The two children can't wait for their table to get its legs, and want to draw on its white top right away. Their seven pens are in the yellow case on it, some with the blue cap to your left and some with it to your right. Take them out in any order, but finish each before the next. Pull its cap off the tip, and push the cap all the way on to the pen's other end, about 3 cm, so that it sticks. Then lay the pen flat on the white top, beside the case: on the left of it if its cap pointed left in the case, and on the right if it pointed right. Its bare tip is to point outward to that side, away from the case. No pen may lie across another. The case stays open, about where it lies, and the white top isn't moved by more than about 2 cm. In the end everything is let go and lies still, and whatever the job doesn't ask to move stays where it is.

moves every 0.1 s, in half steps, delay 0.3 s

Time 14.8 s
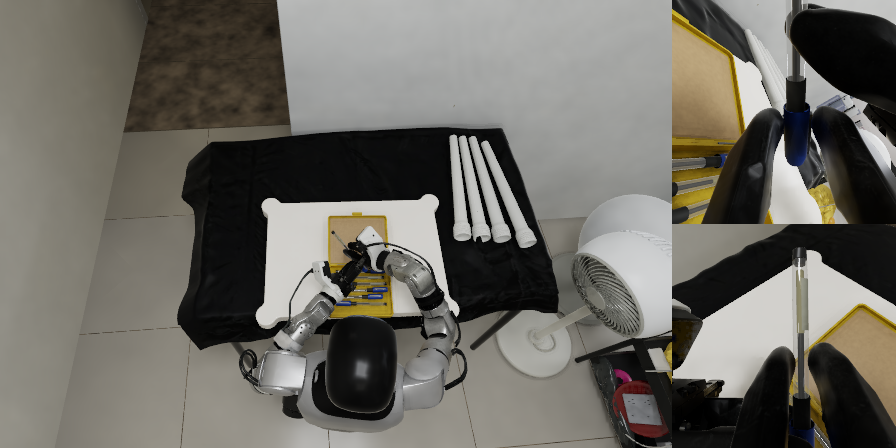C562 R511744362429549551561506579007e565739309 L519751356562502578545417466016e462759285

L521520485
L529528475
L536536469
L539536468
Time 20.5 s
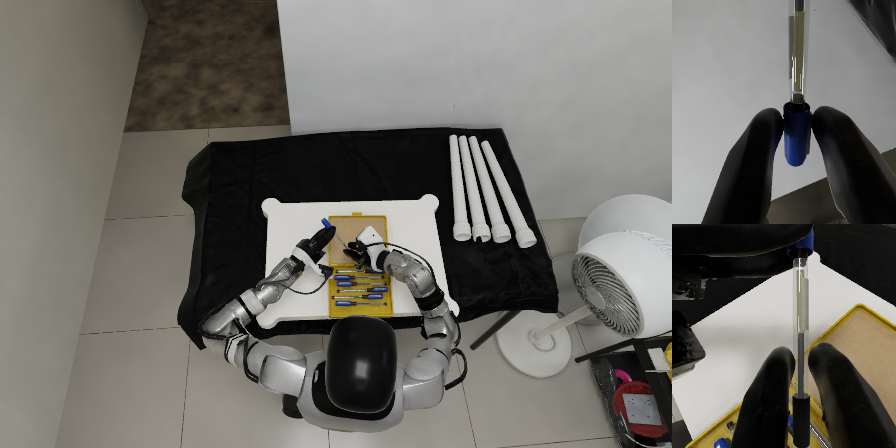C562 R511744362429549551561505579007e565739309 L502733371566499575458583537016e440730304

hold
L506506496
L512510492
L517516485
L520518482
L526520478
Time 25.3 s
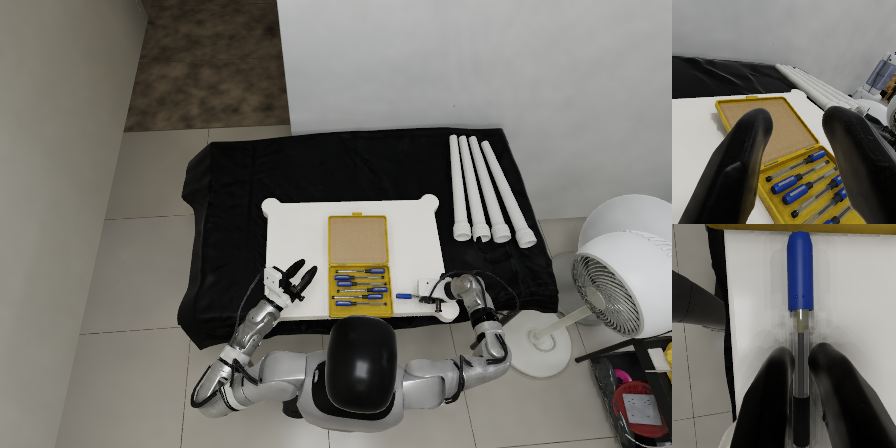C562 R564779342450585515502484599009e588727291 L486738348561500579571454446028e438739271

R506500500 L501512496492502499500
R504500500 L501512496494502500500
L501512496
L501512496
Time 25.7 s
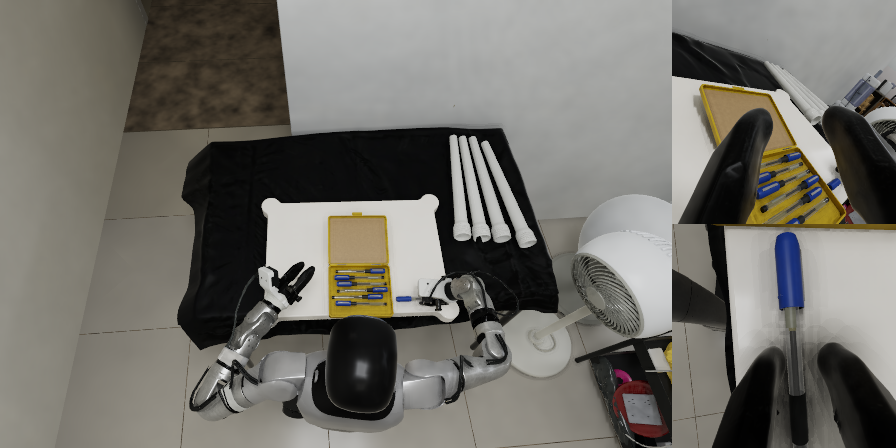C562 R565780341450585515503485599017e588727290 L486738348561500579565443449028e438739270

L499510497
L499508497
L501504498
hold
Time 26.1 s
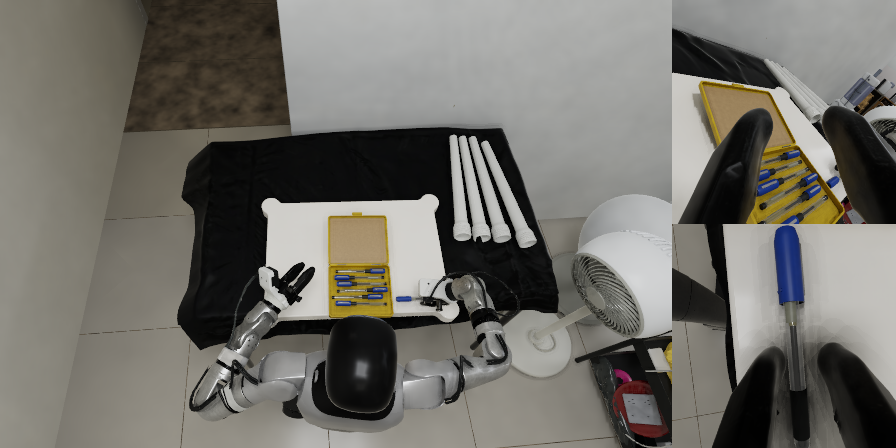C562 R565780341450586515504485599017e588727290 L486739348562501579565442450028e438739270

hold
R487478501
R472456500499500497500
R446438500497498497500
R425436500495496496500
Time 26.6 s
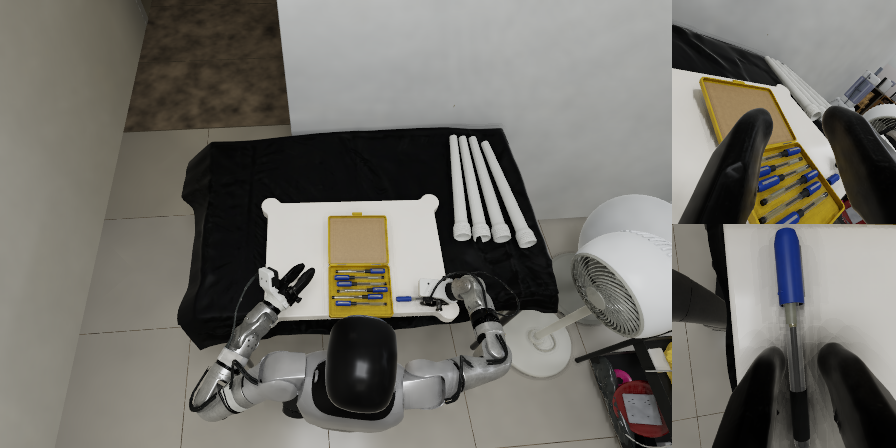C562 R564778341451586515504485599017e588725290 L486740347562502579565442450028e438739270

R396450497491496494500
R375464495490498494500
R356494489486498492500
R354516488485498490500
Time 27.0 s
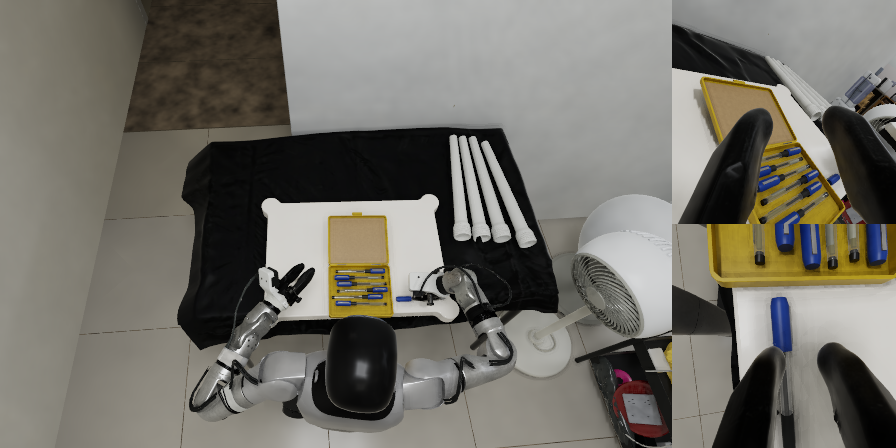C562 R550767342452587512502487599017e586723295 L486740347562502579565442450028e438739270

R383532492487500488500
R409540496490502487500
R440536499496502490500
R455530505499502491500
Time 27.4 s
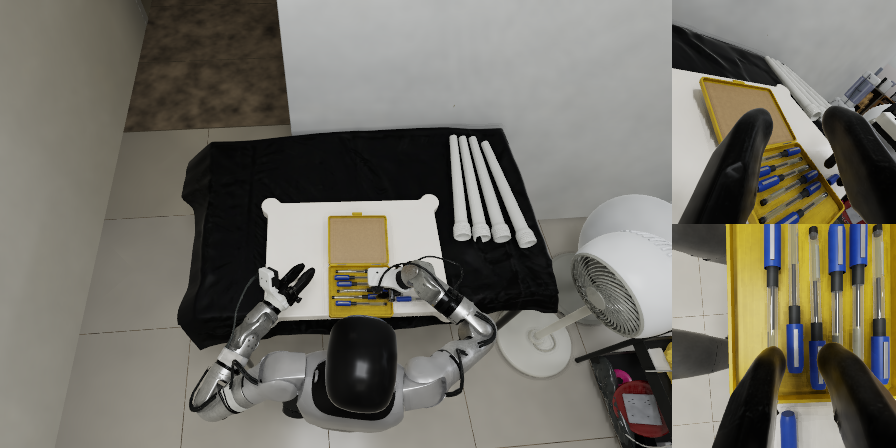C562 R526768340454589503498495600017e579725305 L486739347562502579565442450028e438739270

R483518510503504493500
R490506509
R500500511
R497498507
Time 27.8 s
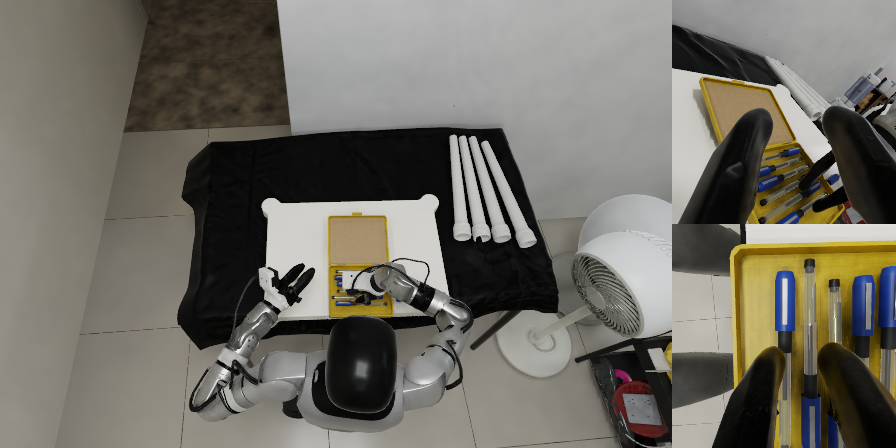C562 R517773339457590500499500600017e570728312 L486739347562502579565442450028e438739270

R497498507
R497498507
R496498505
R499500504
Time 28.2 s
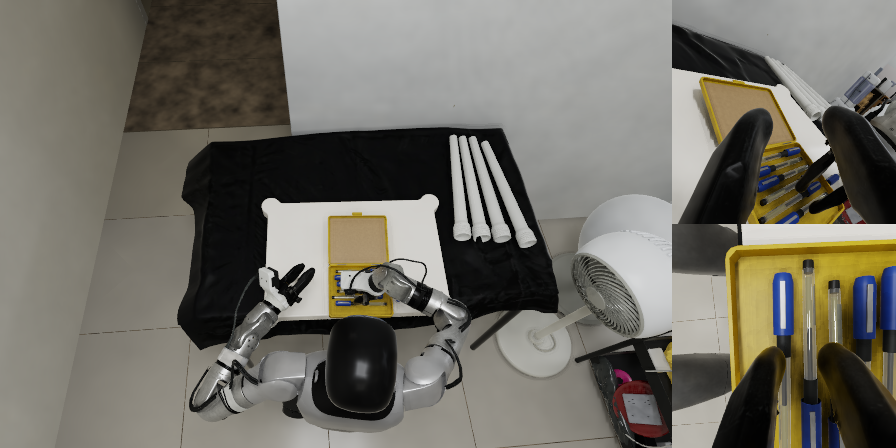C562 R518774339458591501500499600017e569729312 L486740347562502579565442450028e438739270

hold
hold
hold
hold
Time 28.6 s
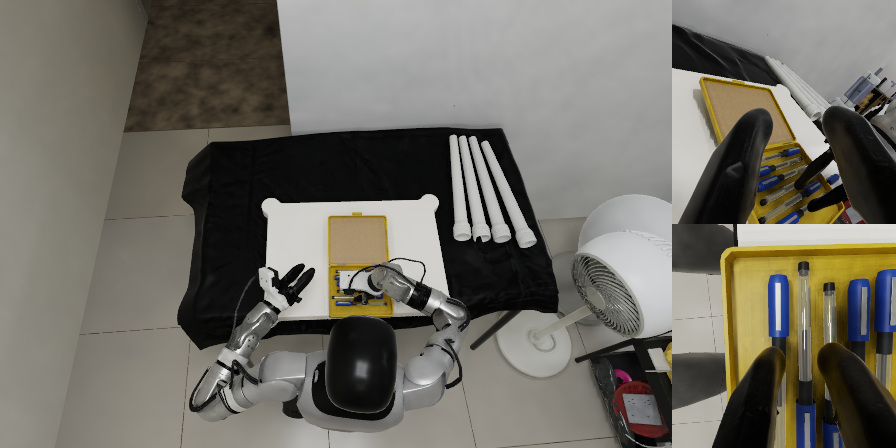C562 R517773340459591502499498600017e569729312 L486740347562502579565442450028e438739270

R499512502500500500495
R500522506500500500495
R500530504
R502534501
R501528498
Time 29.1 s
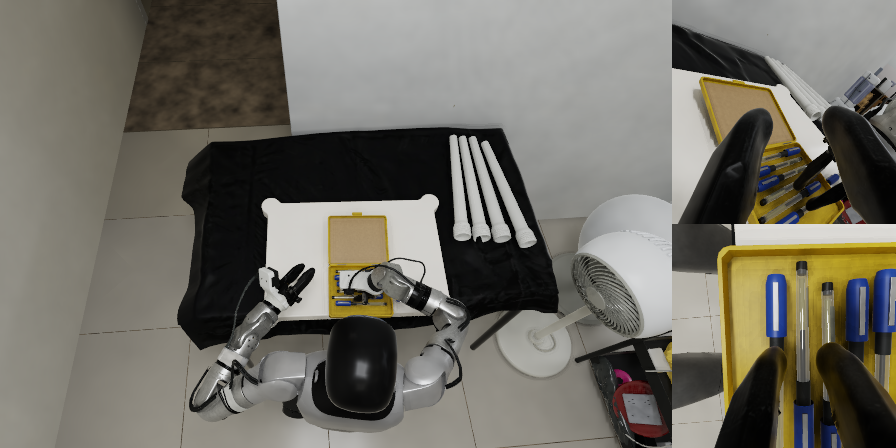C562 R517775340459591502499497600014e569729312 L486740347562502579565442450028e438739270

R500522500
R501512498
R501508498
R500506496
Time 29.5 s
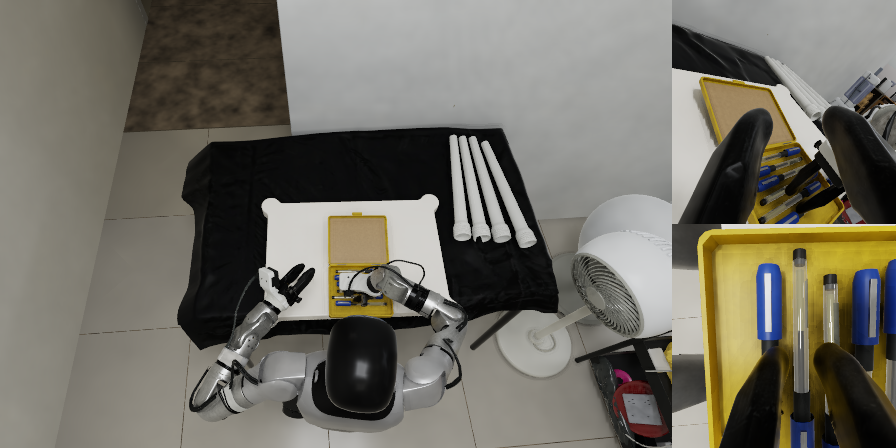C562 R517779341459591502499497600013e568731312 L486740347562502579565442450028e438739270

R501506496
R500504496499500502487
R500502496499500502487
R500482500499502504494
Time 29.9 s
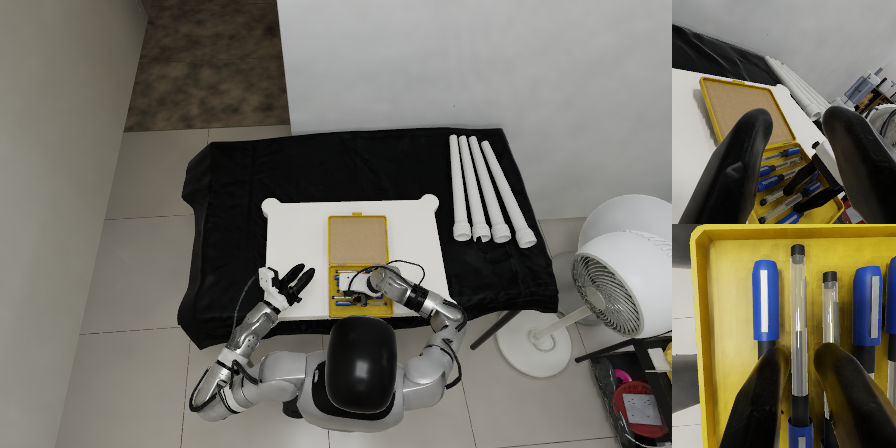C562 R517780341459591503499497600013e568732312 L486740347562502579565442450028e438739270

R499464502500504504494
R494434509502510512494
R491414516503516519494
R485396531504530534494 L508504501496500499500
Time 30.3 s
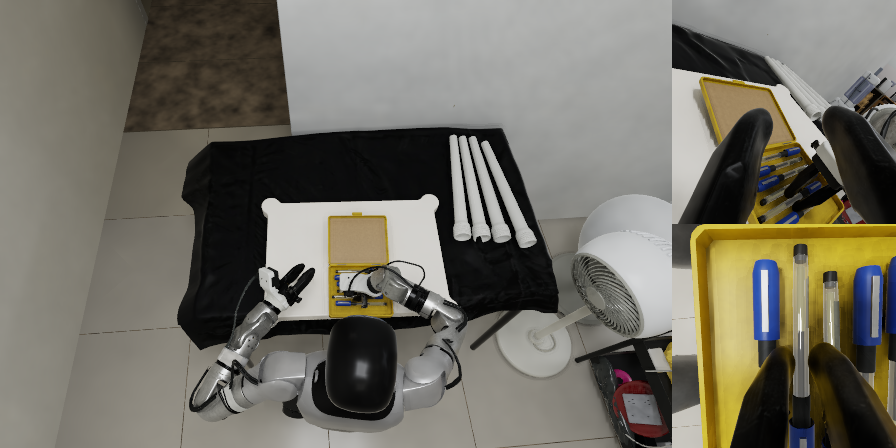C562 R518777342458591505501495600007e569731312 L486740347562502579565442450028e438739270

R484390545508542544494 L519508501495500496500
R481392559509554558494 L538514502491500490500
R480398570513562564494 L553522502487500484500
R480414565512558561494 L575530502482500480500
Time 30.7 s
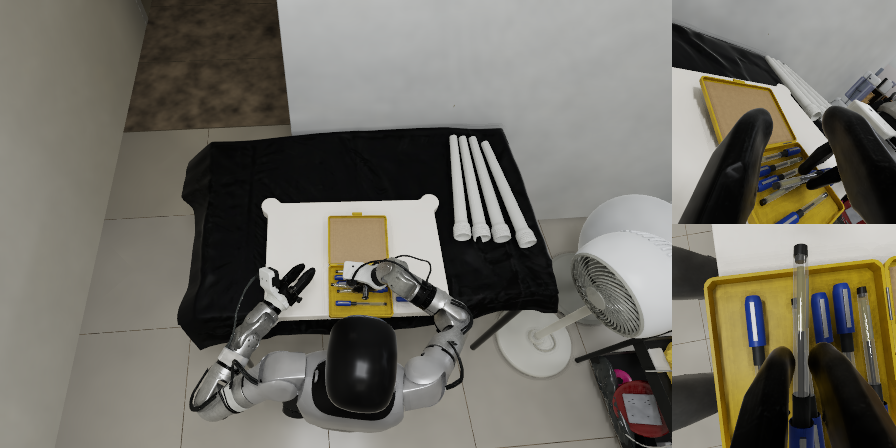C562 R516763346446583513517495598007e569731311 L487740348562502579564441451028e439741271

R487426564511552552494 L591538500479502478500
R492444551508538538494 L589538499479502478500
R495456539508528529494 L579542497479504483500
R500478522502516516494 L562536497484502487500
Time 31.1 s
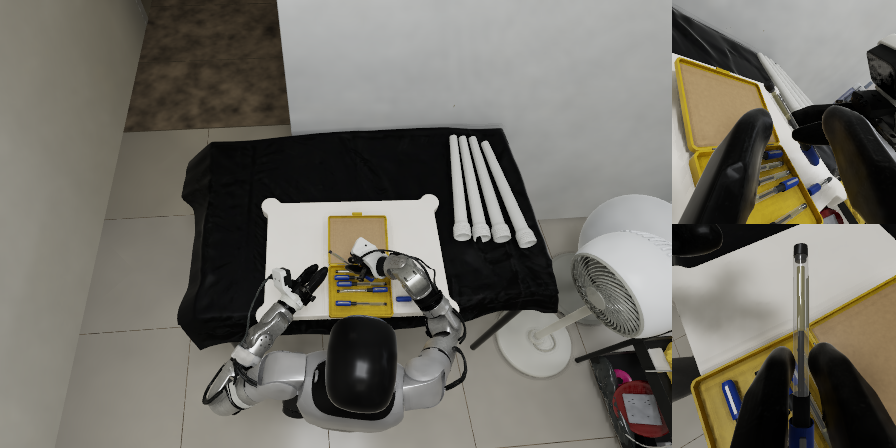C562 R512750357430559540550501586007e566737310 L498743349561500579555428458028e445748274

R499490508501506507494 L550526499489502491500
L530516499493502495500
R495498496 L516508498
R497498497 L508502497
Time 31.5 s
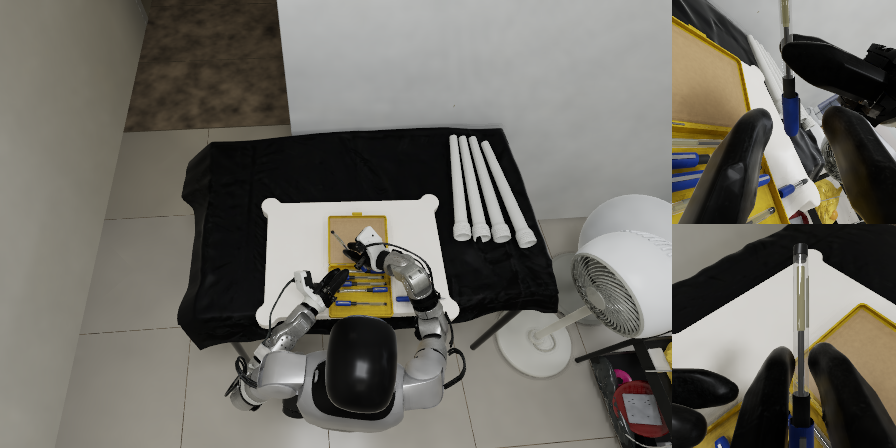C562 R511744363429549551561505579007e562741310 L510749349562502579546418466028e453755276

R495498496 L507498499
R495498496 L505498498
R497498497 L505498498
R497500497 L505498498
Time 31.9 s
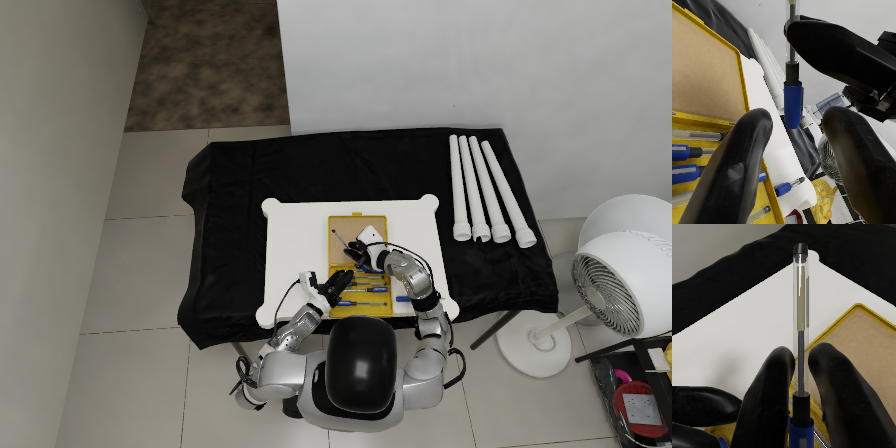C562 R511744363430549551561505579007e562741310 L511750349562503578545417467028e455756277

hold
hold
hold
hold
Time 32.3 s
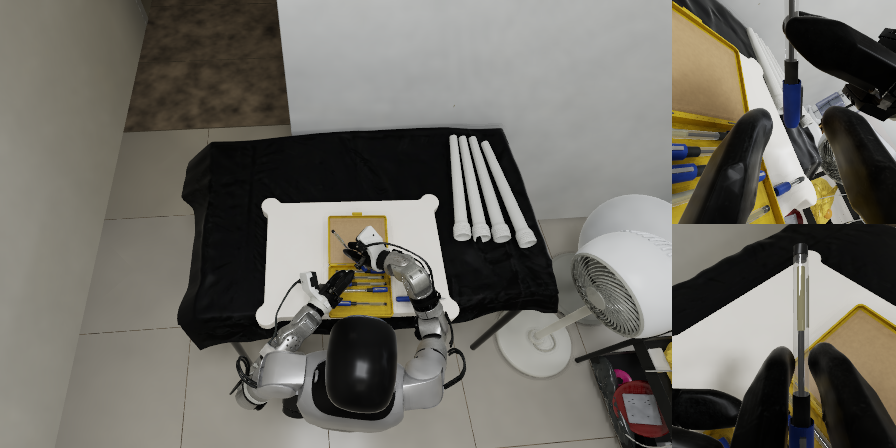C562 R511744362429549551561505579007e562741310 L512750348563503578545417467028e455756277

L509502510
L519504518
L524510527
L525514529
L525512529
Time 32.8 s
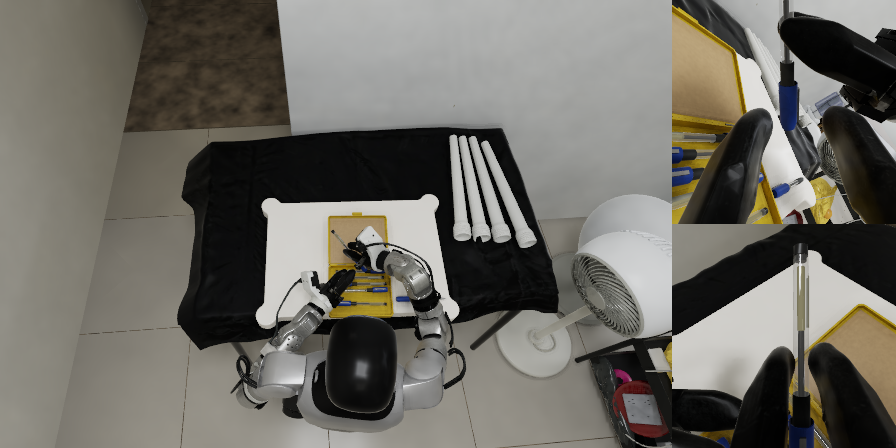C562 R511744362429549551561505579007e562741310 L514749350563501578545417465028e457757279

L524512527
L516510519
L510508513
L506506507499500504471
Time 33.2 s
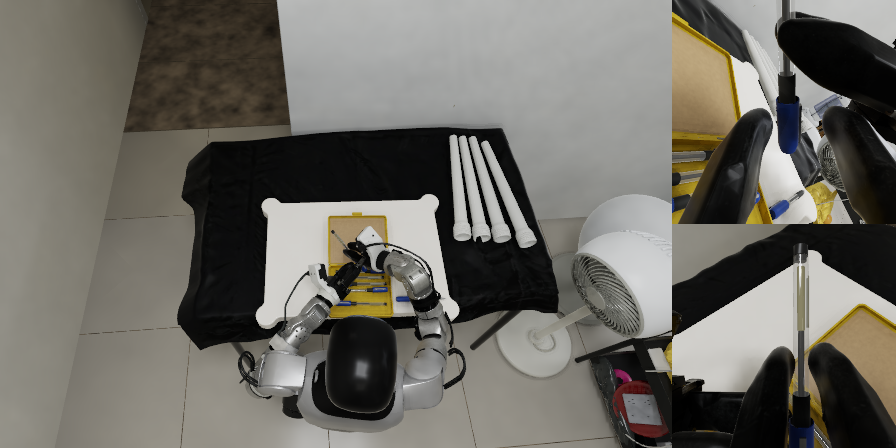C562 R511744362429549551561505579007e562741310 L518750355563502578545417466028e461758284

L505504504499500502471
L504502500500502500485
L504500500500502500485
L508504497500502500485
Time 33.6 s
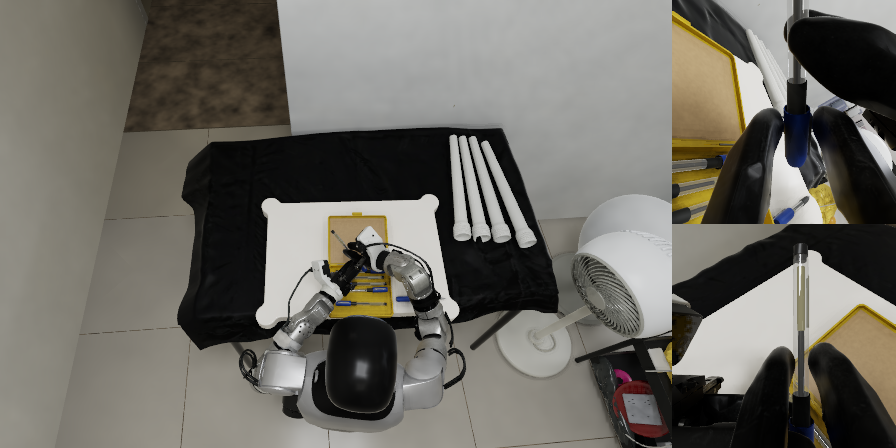C562 R511744362429549551561505579007e562741310 L519751357562503578546418467016e462758286

L512508492
L522518483
L530526473
L536532469
L535532471
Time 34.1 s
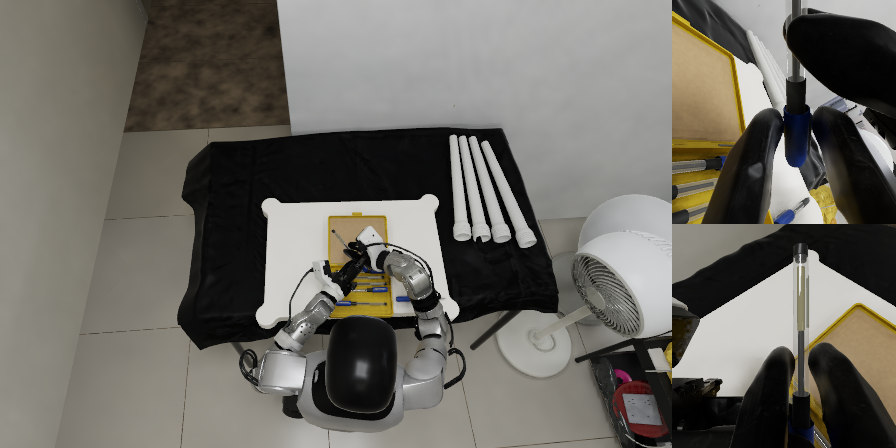C562 R511745363430549552561505579007e562741310 L521753355562503578546418467016e464759284

L518524471510500513490
L502516468518500525490
L470494473545502555490
L447476476566502576490
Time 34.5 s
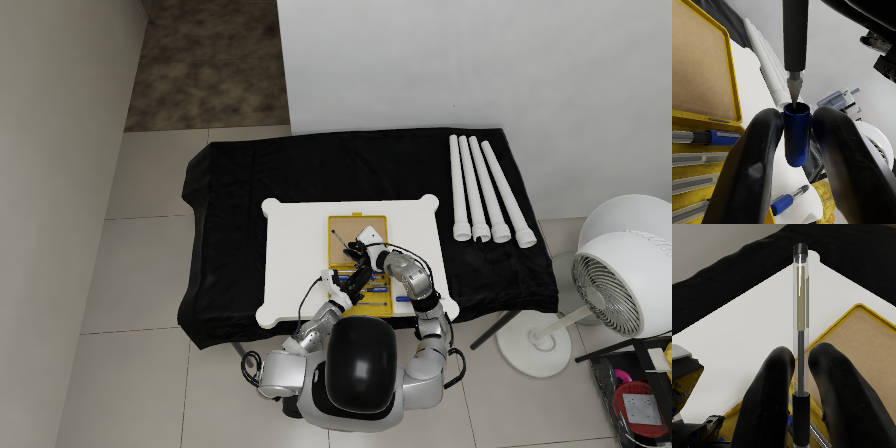C562 R511744363430549551561505579007e562741310 L526757351562503578547418466016e464759282

L431456500582502596490
L428442523587502600490
L421428550590500603490
L418422564591498601490
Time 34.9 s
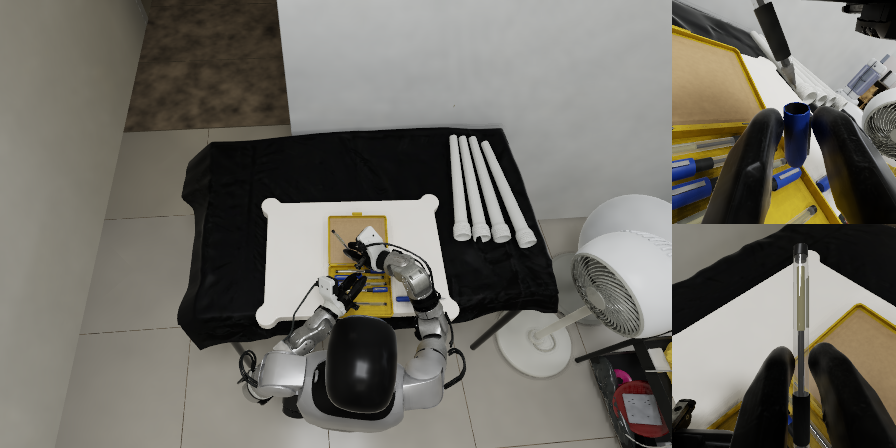C562 R511744363430549551561505579007e562741310 L516753349563503578575470441016e453753284

L417422572590498603490
L416424574590498603490
L425432573590496603490
L437436570593498602490
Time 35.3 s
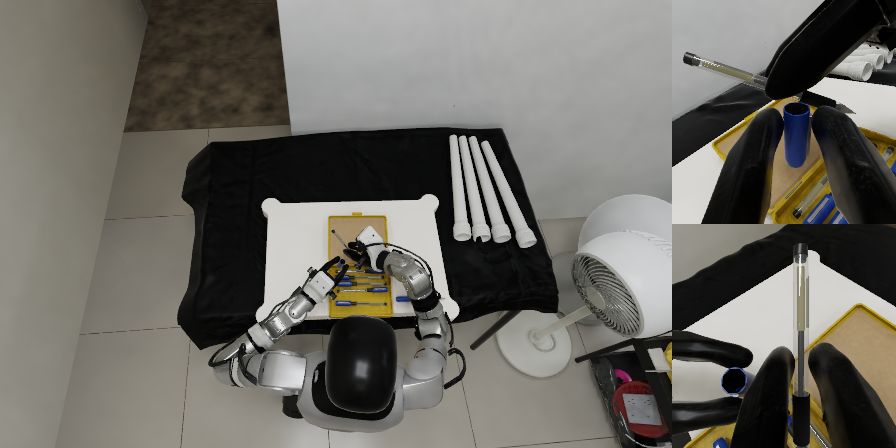C562 R511744363430549551561505579007e562741310 L505741357564501577569542441016e442742291

L458450567594498605490
L473464562591498606490
L491486550584496601490
L499496540580496595490
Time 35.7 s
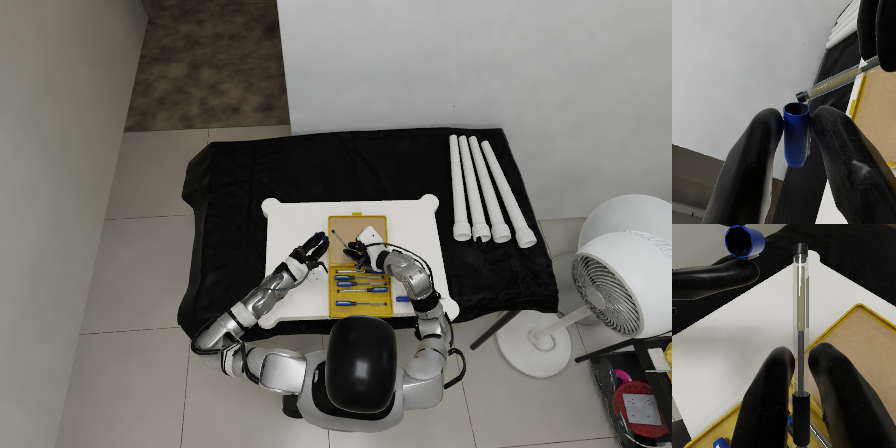C562 R511744363430549551561505579007e562741310 L496729368566498575517598488016e437730299

L505504526563496573490
L506502517549496554490
L503502508529494529490
L500496504516494513490
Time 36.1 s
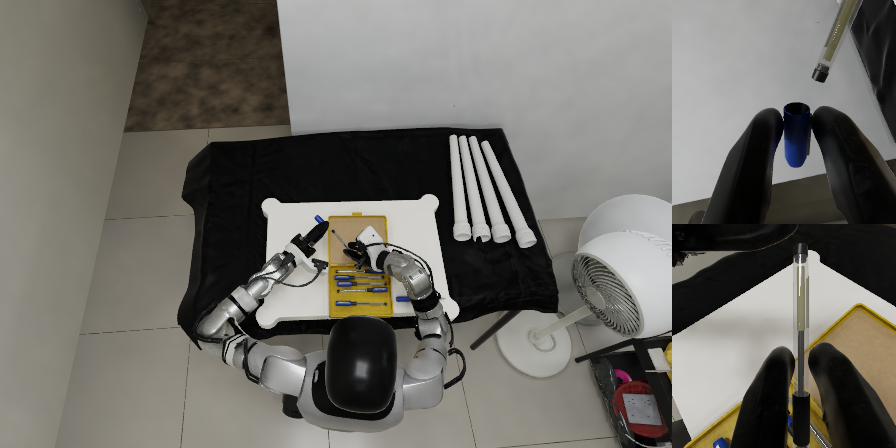C562 R511744363430549551561505579007e562741310 L499730372568501573470591527016e438727303

L498488506508494501490
L493488508504496500490
L490486509504496500490
L487486510504496500490
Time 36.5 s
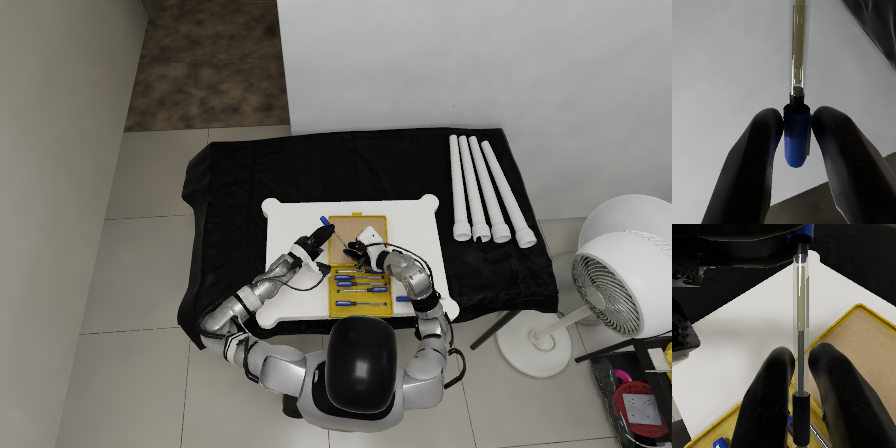C562 R511744362430549551561505579007e562741310 L502732371568501574459583536016e439727305

L487484510504494500490
L487484510504494500490
L487486510504496500490
L493488506
L496494505
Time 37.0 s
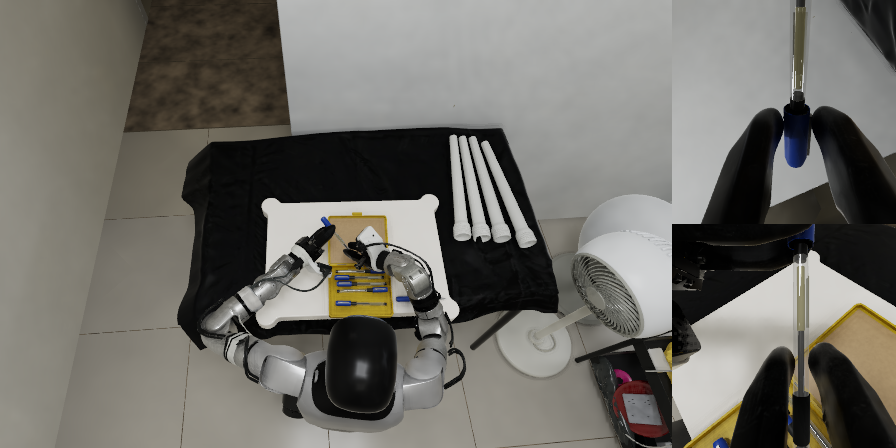C562 R511744362430549551561505579007e562741310 L502732372567501574458583536016e439728305

hold
hold
hold
hold
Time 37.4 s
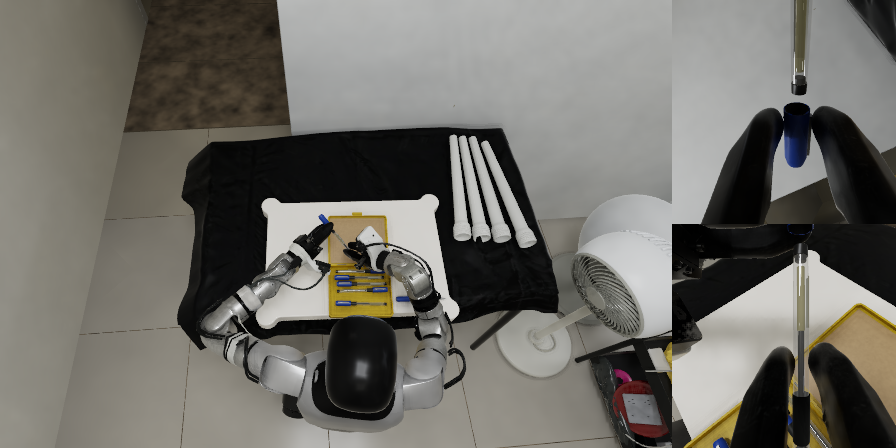C562 R511744362430549551561505579007e562741310 L501731373566500575458583537016e439727305

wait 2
L501504498
L504508495
L507510494
L507512492
L507514492
L507514492
L507514492
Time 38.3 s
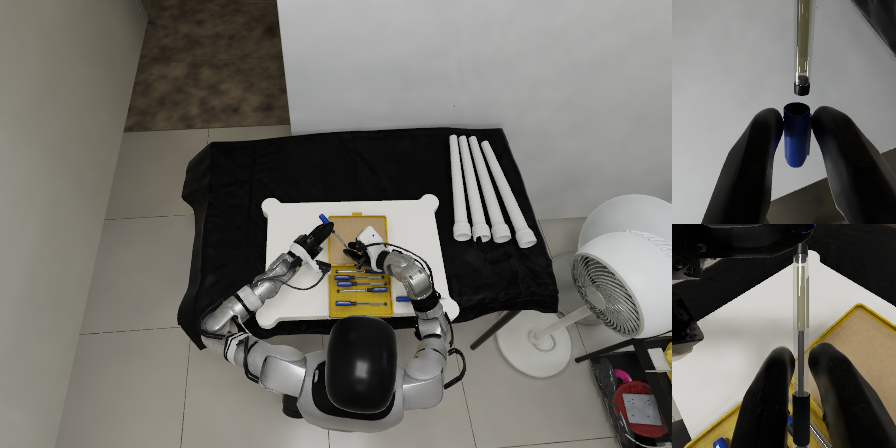C562 R511744362430549551561505579007e562741310 L501731372566499575459583538016e439728305

L508516490
L506514491
L504510495
L501508496
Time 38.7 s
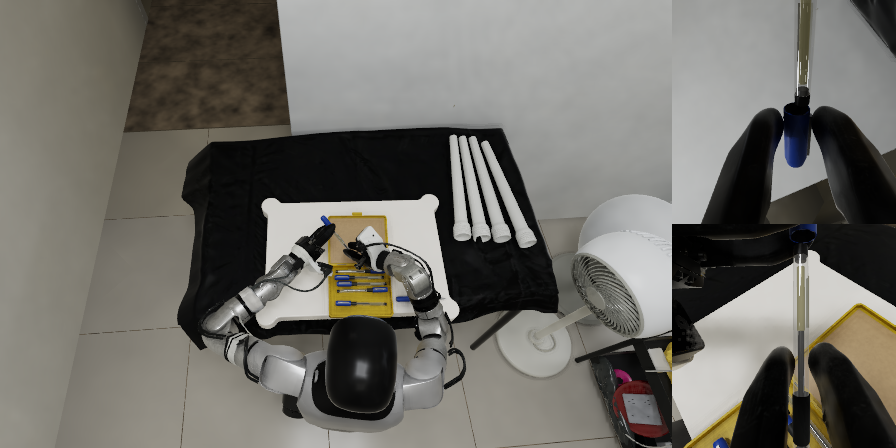C562 R511744362430549551561505579007e562741310 L502732371566499575458583538016e439729305

L501508496
L501508496
L501508496
L501508496
L501504498
hold
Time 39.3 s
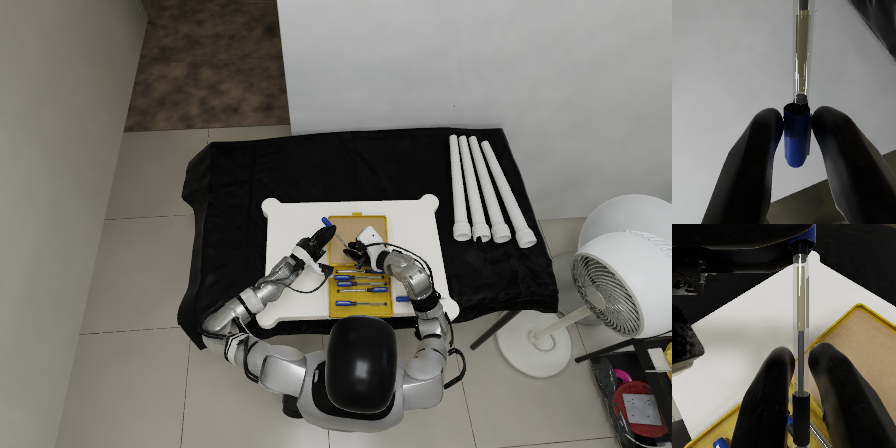C562 R511744362430549551561505579007e562741310 L503732371566499575458583538016e439729304

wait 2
L507506494
L513512490
L519516486
L520518482
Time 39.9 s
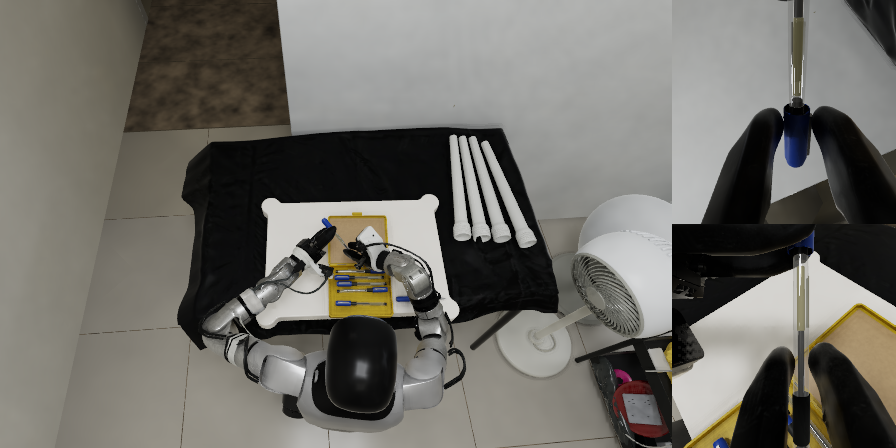C562 R511744362430549551561505579007e562741310 L503733371566500575458583537016e440730304

L526520478
L526522478
L520518482
L518516483
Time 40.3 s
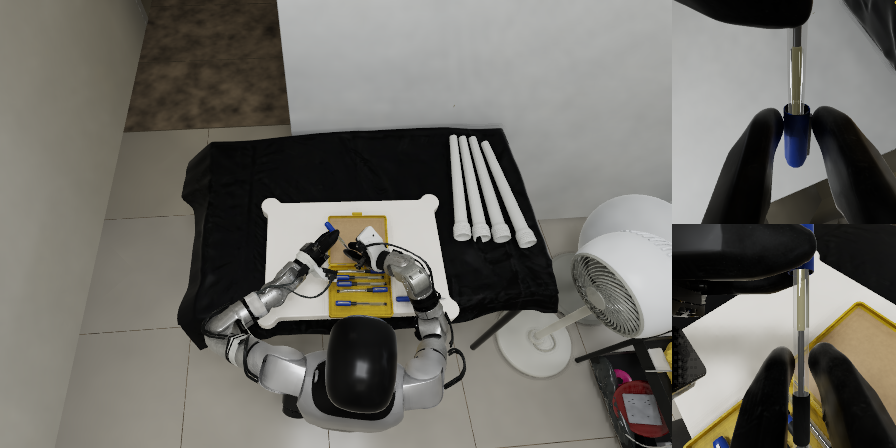C562 R511745362430549551561505579007e562741310 L506736368566500575458583537016e441732304

L510508491
L503502497
L503502497
L503502497
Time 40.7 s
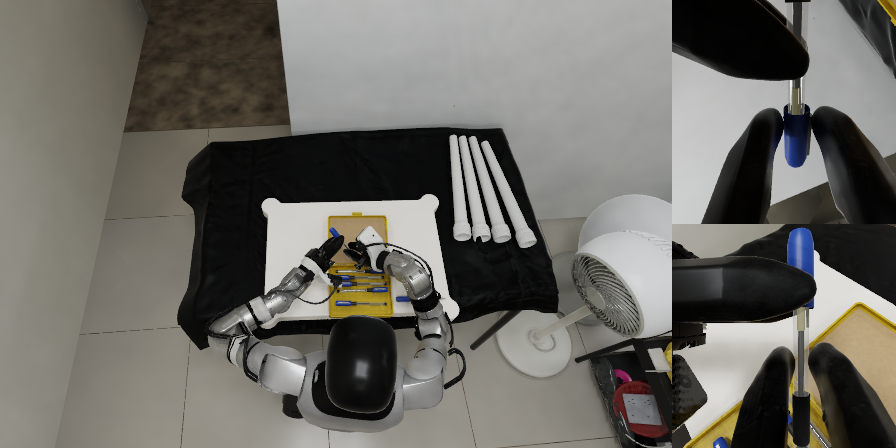C562 R511745362430549551561505579007e562741310 L508738367565499576458583537016e442734304

L503502497
L503502497
L503502497
L503502497
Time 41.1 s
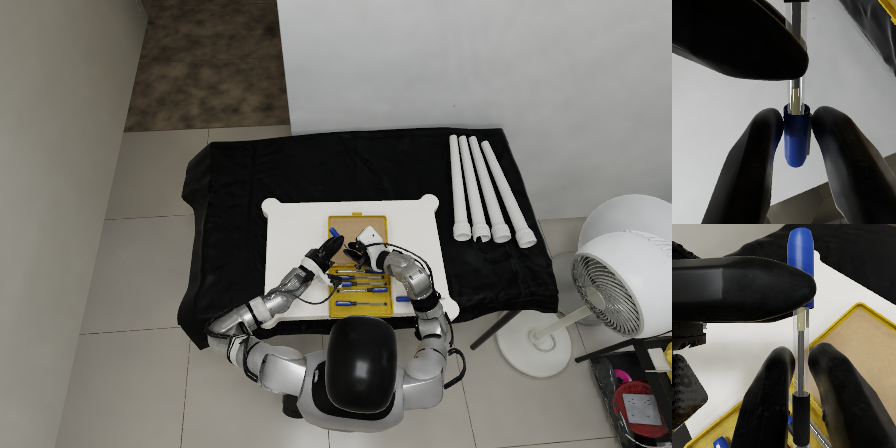C562 R511745362430549551561505579007e562741310 L508738367565499576458582538016e442734304

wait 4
L500498500500500500514
L499498502500500500514
L487496490500500500511
R503504499 L468490483
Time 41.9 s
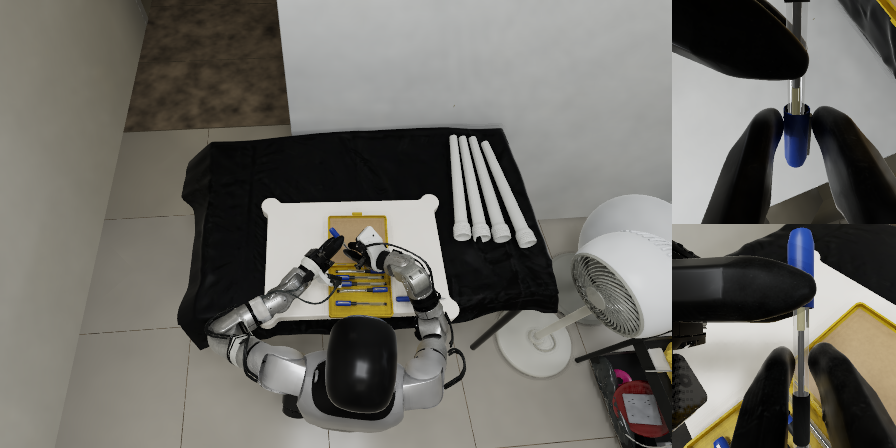C562 R511745362430549551561505579007e562741310 L508738366566499575458583537017e441734303

R517508494494498489494 L465488479493496486500
R534510490493494480494 L470484484485494472500
R562520484487490462494 L475484488472494458500
R577528475482484449494 L473486487462492450500
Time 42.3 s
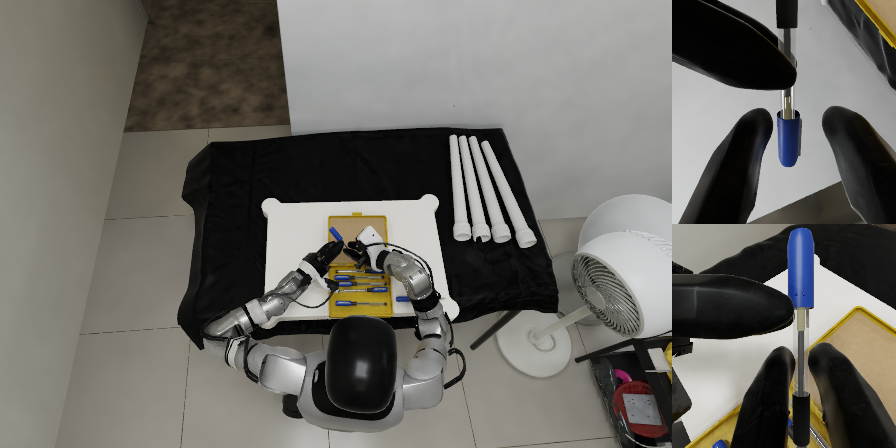C562 R513744362430551551560503580007e565738310 L505739362568502573461585534028e439733300

R605536469479476440494 L472488489451492439500
R621548462474470436494 L475490488442490429500
R627556463479464446494 L472492489437490425500
R621564462484460455494 L473490487436490423500
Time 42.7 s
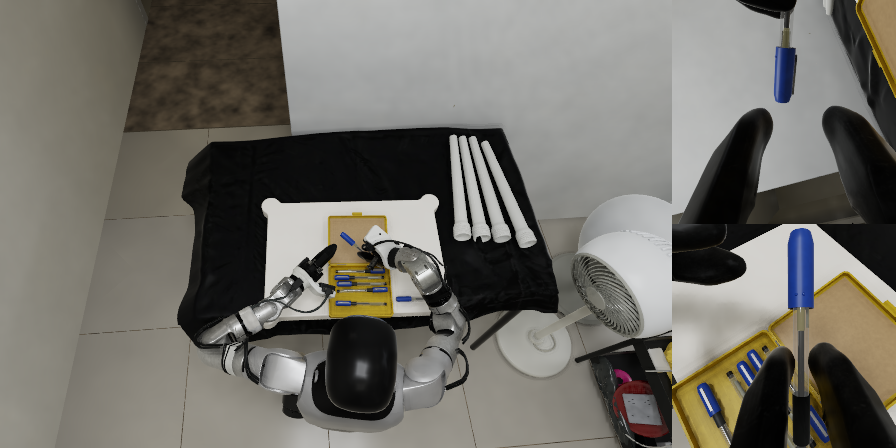C562 R525746359442570541552494585007e572729309 L502738359567501574483598514028e436732296

R620570469496460473494 L475490488438490423500
R611572471504460484494 L475492488438490423500
R596584476514462497494 L475494488438492423500
R587586483520464504494 L474498485437492425500
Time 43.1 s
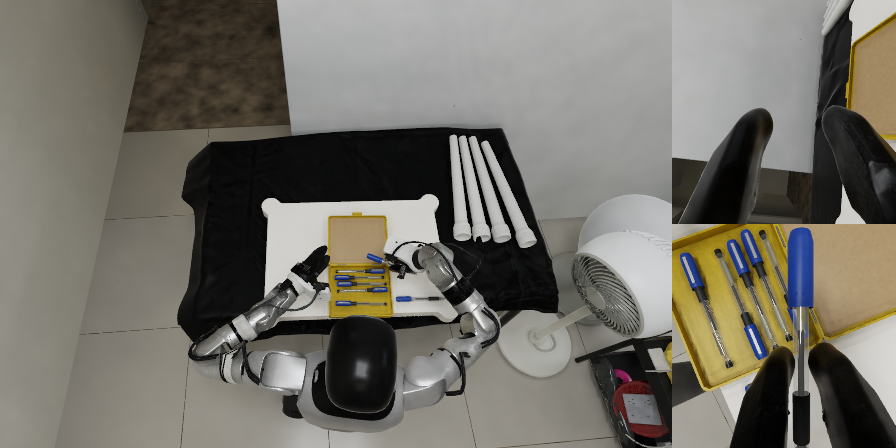C562 R546755353457588522529490595007e582719302 L497737356563501577528593476028e435733289

R568580491519474506494 L476498484438494423500
R555570498517482505494 L477500482438496423500e509522456
R534550501513492501494 L479502483438498423500e508520458
R530536501508498497494 L477502482439500426500
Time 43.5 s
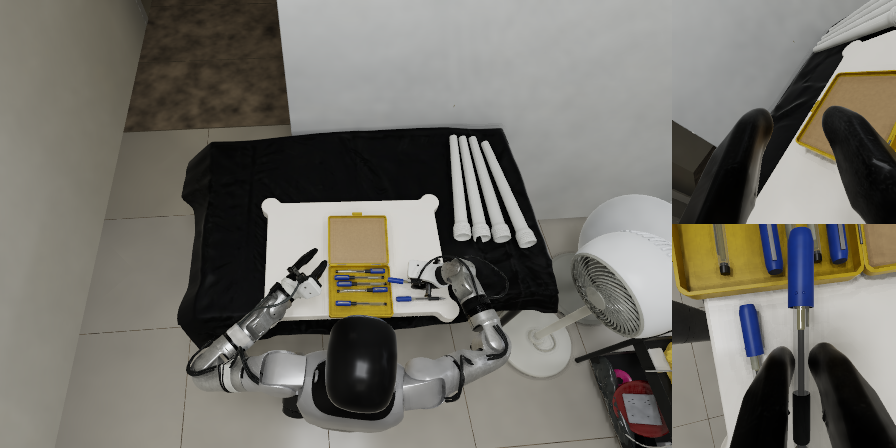C562 R561774347451586517507484599007e586725295 L493737353561501580569550447028e435736282

R522520500 L480504481439502426500
R515514500 L480504479438502423500
R512508498 L484506481444502430500
R510506497 L488508482449502439500
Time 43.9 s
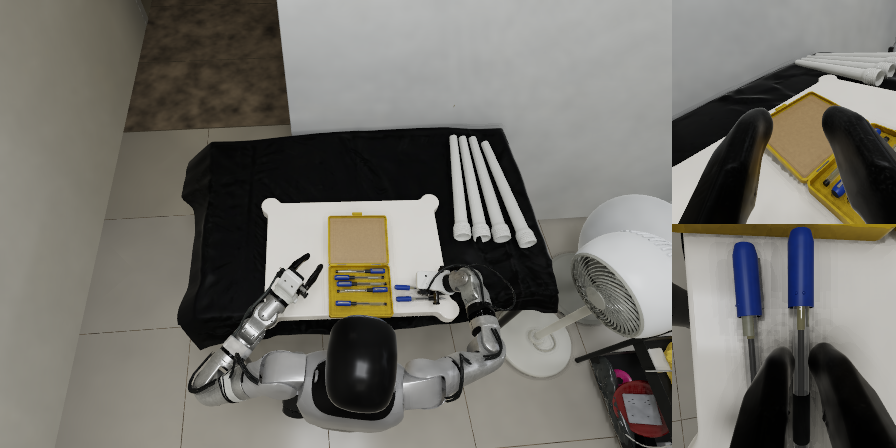C562 R564779348450585519503480598007e586728294 L488738351560501580580493440028e436738275

R510504497498504499514 L492508484459504453500
R509502499498504499512 L495510485464504462500
R509502499498504499508 L500510489477504478500
R509502499 L503510493487504490500
